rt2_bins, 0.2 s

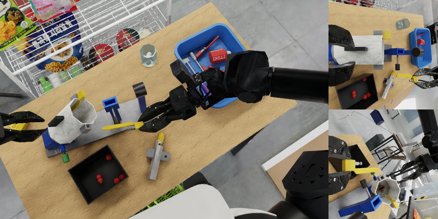R 396 -95 197, 20 90 -40, 84 -36 -40, 24. L 555 144 209, -17 -70 -69, -97 24 -1, 26. Camera 137 6 1077, 28 -19 -94, -57 -82 0

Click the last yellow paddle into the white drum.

0 152 146 152 101 139 117 255 128 128 128 128 128 128 179
